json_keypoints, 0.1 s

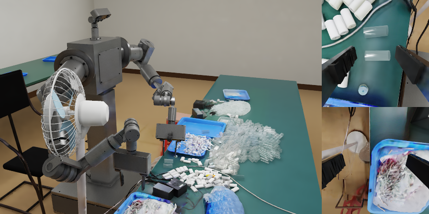R 407 -532 83, 0 -1 -100, 100 3 0, 96. L 457 -153 58, 9 -46 -88, -98 -19 0, 59. Camera 936 -1617 900, -32 88 -34, 94 34 0
{"right": {"points": [407.3, -530.8, 203.5, 348.9, -533.5, 83.7, 464.6, -530.4, 83.2]}, "left": {"points": [446.3, -97.5, 164.1, 418.4, -160.4, 58.2, 495.7, -145.7, 58.3]}}

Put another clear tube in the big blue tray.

{"left": {"points": [443.7, -99.5, 164.1, 416.2, -162.5, 58.5, 491.9, -148.1, 58.3]}}
